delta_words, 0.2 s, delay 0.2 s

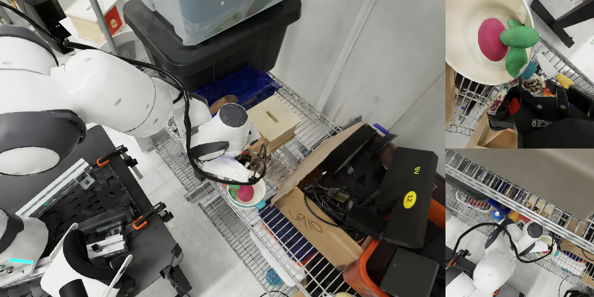R 23 839 438, -1 99 13, -96 -4 27, 67. Camera 855, 0 86 51, 100 0 0

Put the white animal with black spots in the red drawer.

R right 1 down 2 near 1 cw 1 tipright 1 close 39
